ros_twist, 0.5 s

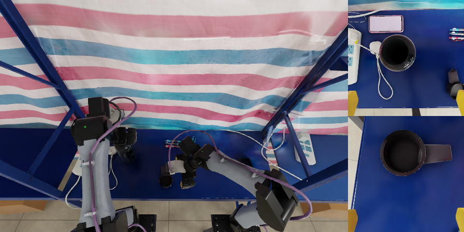R 200 18 98, -1 39 -92, 98 19 6, 93. L 270 275 310, 45 0 -89, -1 -100 -1, 93. Camera -71 71 876, 62 -2 -78, 0 -100 3

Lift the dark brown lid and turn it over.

right_twist: {linear: {x: -0.012, y: 0.038, z: -0.033}, angular: {x: 0.01, y: 0.00, z: 0.24}}
right_gripper: {position: 0.093}
left_twist: {linear: {x: 0.000, y: 0.000, z: 0.000}, angular: {x: 0.00, y: 0.00, z: 0.00}}
left_gripper: {position: 0.093}
